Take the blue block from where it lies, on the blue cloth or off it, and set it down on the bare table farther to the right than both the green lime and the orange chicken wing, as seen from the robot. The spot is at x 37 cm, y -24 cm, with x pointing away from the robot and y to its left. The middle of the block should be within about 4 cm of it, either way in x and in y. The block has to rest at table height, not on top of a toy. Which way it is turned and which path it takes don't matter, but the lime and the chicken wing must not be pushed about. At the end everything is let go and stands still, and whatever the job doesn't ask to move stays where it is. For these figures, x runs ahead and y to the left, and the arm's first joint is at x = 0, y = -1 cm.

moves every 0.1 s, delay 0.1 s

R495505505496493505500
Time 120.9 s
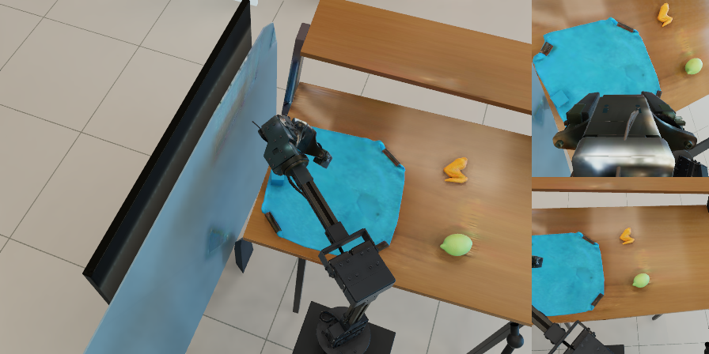C559 R526723392549585519427528562048

R486510510492485511500
R477526520488480515500
R469537529486477517500
R468552531485476517500
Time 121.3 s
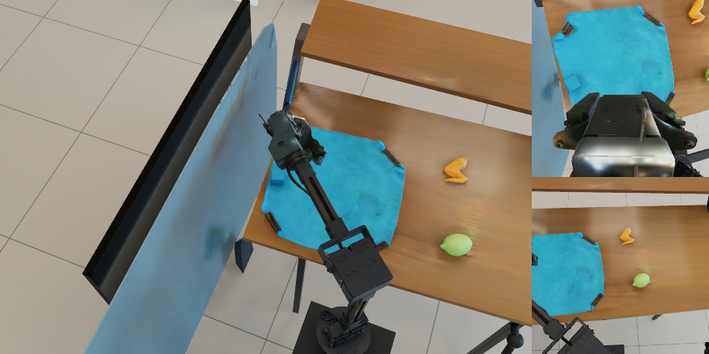C559 R520728396532593517412522542048

R469561530485476518500
R476562523486479515500
R483562517488483513500
R489546509493490508500
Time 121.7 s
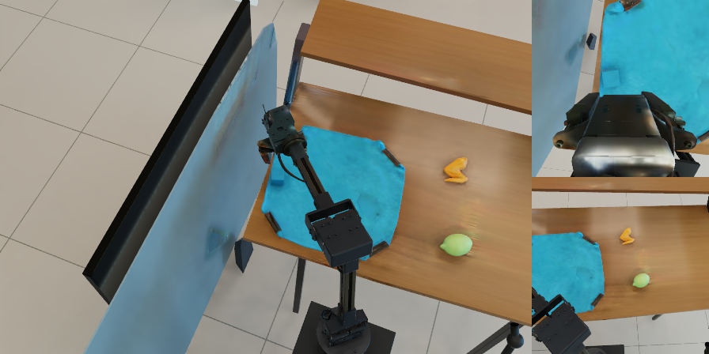C559 R510750406506600505401506509048

R495533503497497502500
R496517500
R496507500
R496504500
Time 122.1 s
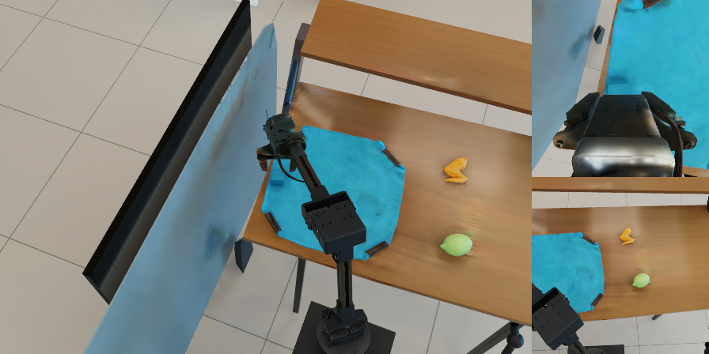C559 R509760408502600502400502505048

R495503500
R496503500
R496504500
R497502500
R497501500
R498501500
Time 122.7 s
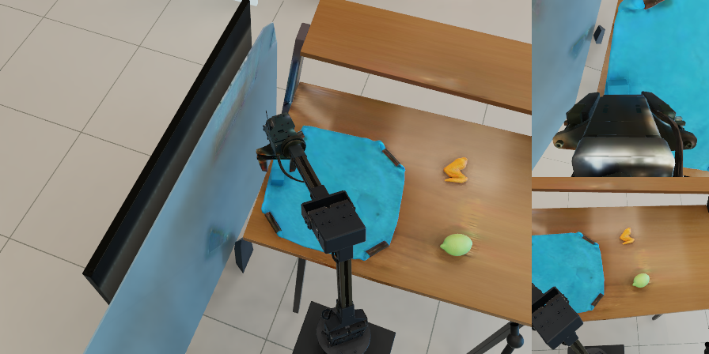C559 R509760408502600501400502504048

hold
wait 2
R499503498500501500500
R499506497500503500500
R499515496499504500500
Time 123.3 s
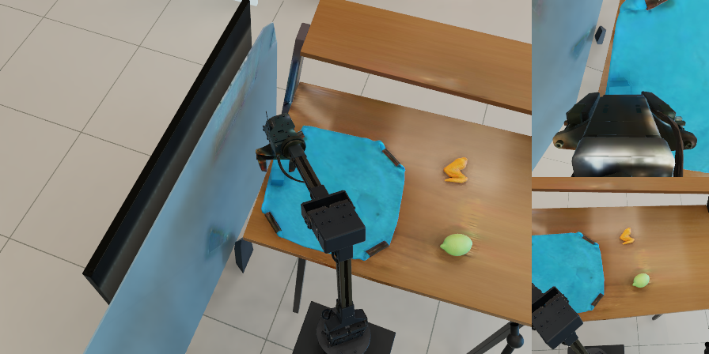C559 R509761409502600502400502504048

R499521496500504500500
R499522496499503500500
R500520496
R499513498
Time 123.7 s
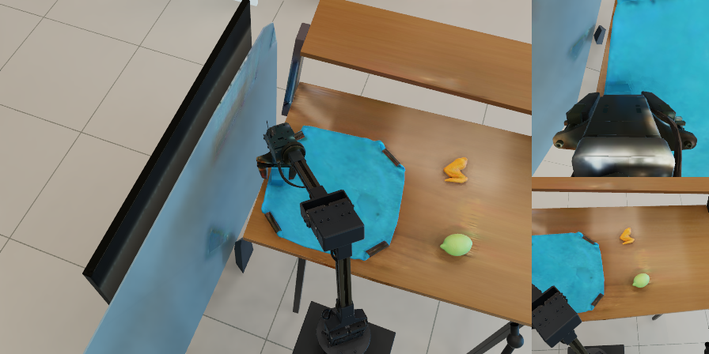C559 R509768408501600502400501506048

R499509498
R499505499500501500468
R499503499499501500468
R500502498499501500480
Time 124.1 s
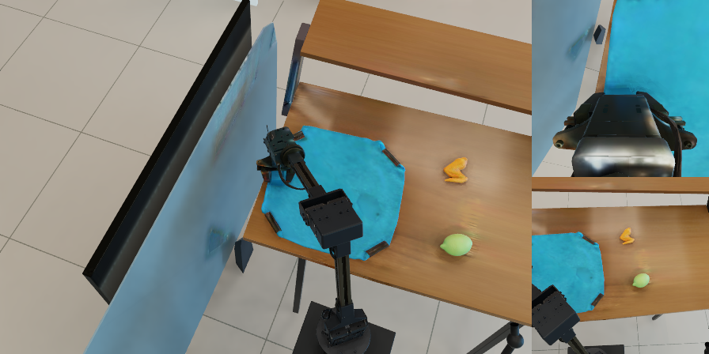C559 R509771408501600502400501506032

R500502498500501500488
R499502499500501500488
R499501499500501500488
R502491498
R504481498
R510475497
R515473499
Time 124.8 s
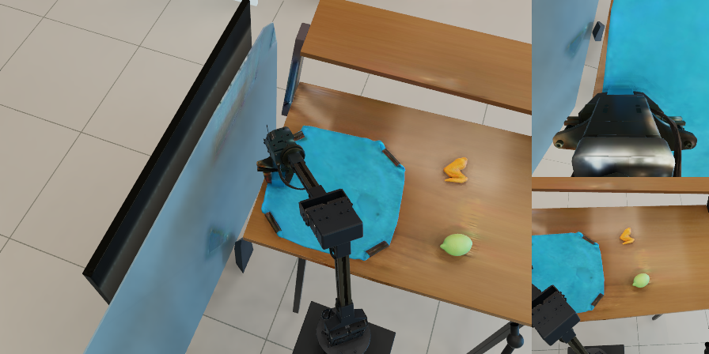C559 R509770406502600499400502507028

R511479501
R507488502
R504493501
R502494500
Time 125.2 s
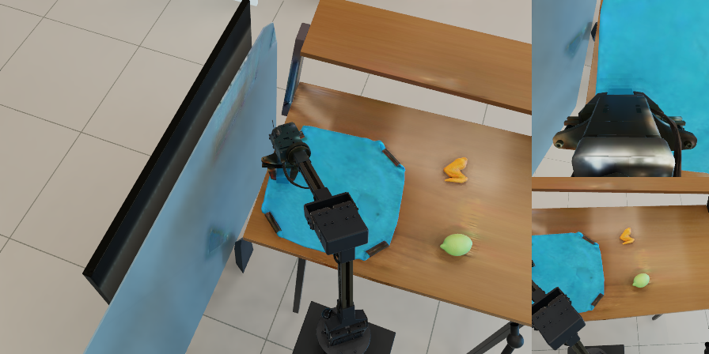C559 R512766406501600500400501509028

R502494501
R503493501
R502495501
R501497501
hold
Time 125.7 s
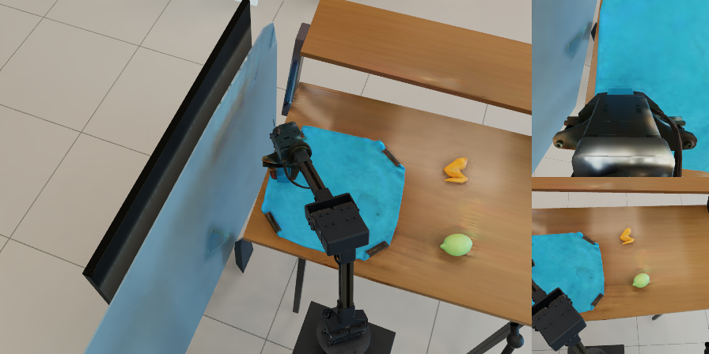C559 R512765406501600500400501509028

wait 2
R507496499
R514492498
R532490495
R546491492
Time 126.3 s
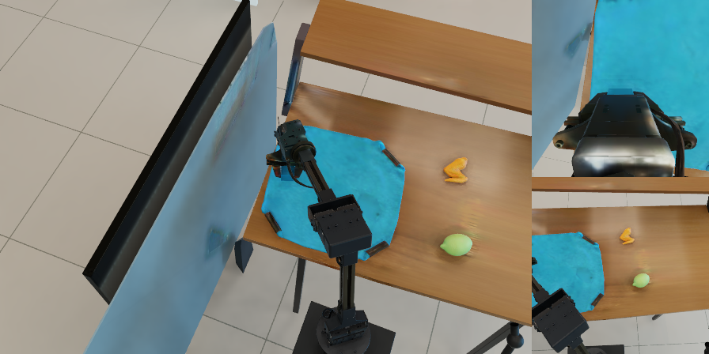C559 R515762406501600501400501507028

R560495488
R566498487
R569501487
R569501487500503499490
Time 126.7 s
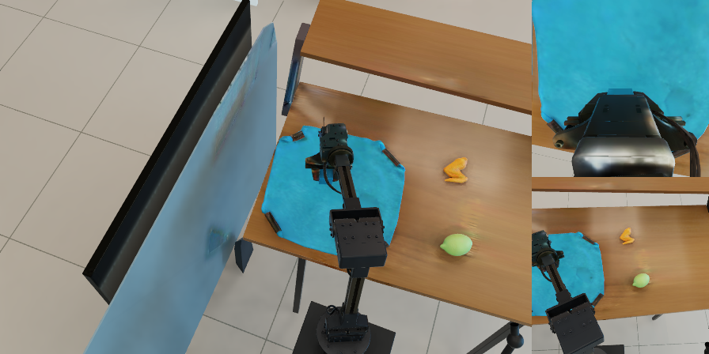C559 R538760401501600500400501506028

R569502487500503499490
R568502487
R568502487500503500490
R568503487
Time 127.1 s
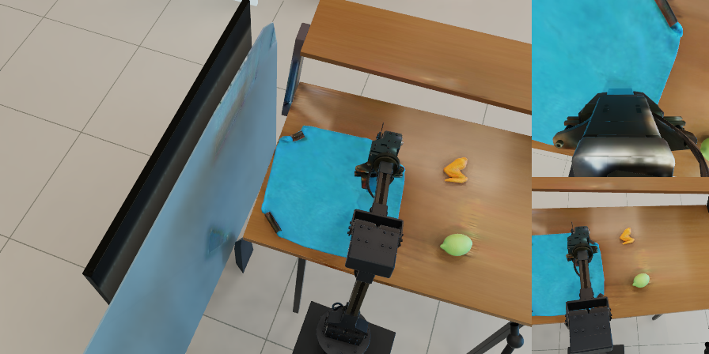C559 R563759395500600500400500506028

R569503488500503500490
R569505487498503500490
R569506487498503500490
R569506486499503500490
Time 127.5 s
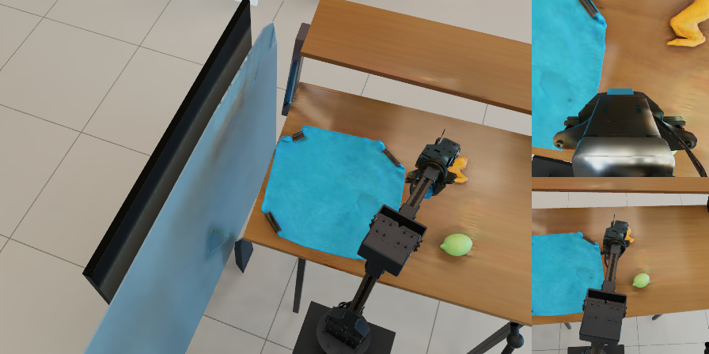C559 R589758391501600502400501506028

R568509486
R568511485498502501490
R562523487498502501490
R557534487498502501490
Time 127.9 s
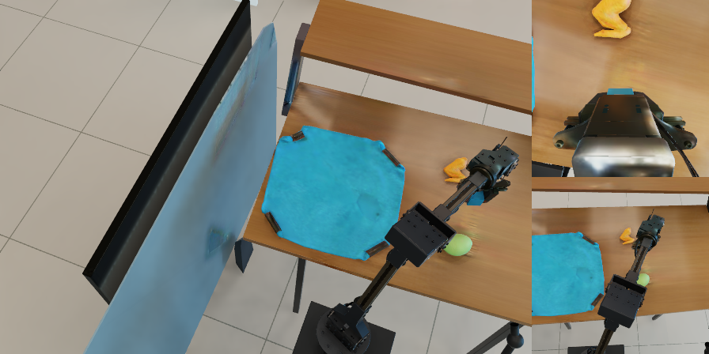C559 R615758386501600503400501507028

R535539491497501501490
R518539494498502501490
R506529498
R501522501
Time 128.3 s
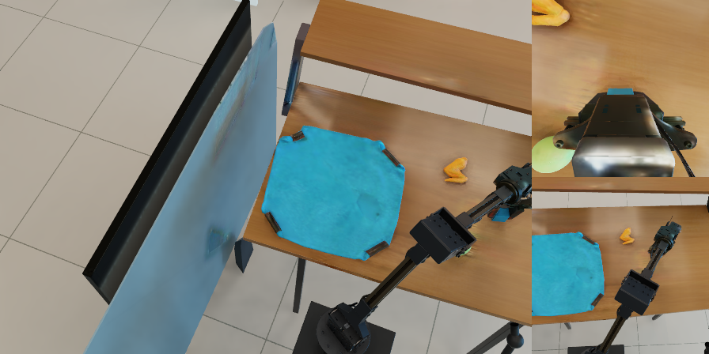C559 R628769382501600502401501510028

R498514501498499501521
R498510500498499501521
R498508500499499501515
R498507500
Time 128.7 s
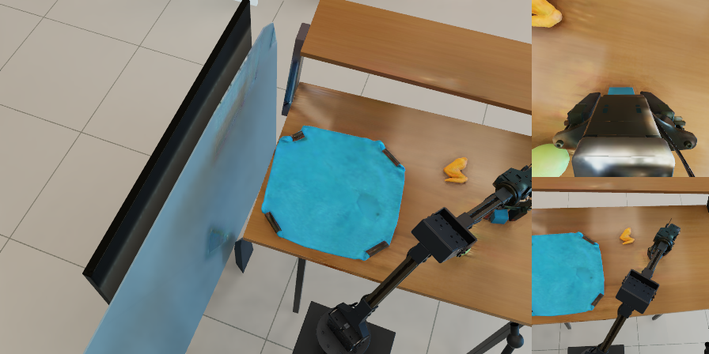C559 R628772383501600502401501510046

R498507500
R498507501
R498507501
R500505500
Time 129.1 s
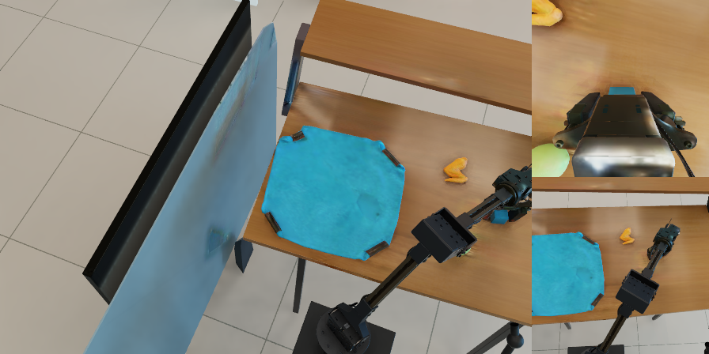C559 R628772382501600502400501510047

R500504499
R500503499
hold
hold
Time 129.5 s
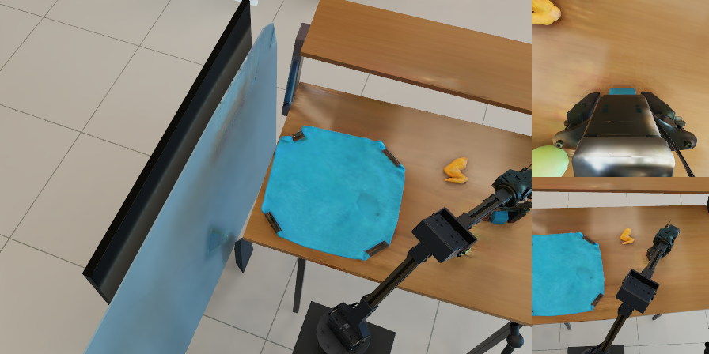C559 R628773382500600501400500510047

hold
R500491500
R500482501
R499470500
R501458500
R502458501
